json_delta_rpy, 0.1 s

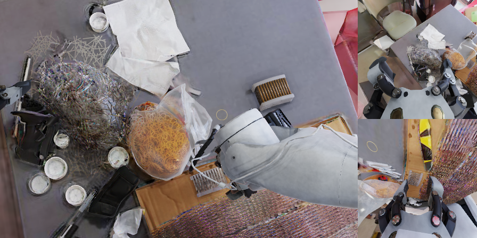R 362 -67 52, 3 3 -100, -76 -64 -4, 48. L 461 339 247, 80 -23 -56, -28 -96 -1, 120. Camera 186 12 1052, 26 3 -96, 11 -99 0

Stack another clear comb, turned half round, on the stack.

{"right": {"position": {"x": 5.5, "y": -20.2, "z": 0.0}, "rotation": {"roll": 0.9, "pitch": -0.6, "yaw": 9.2}}}
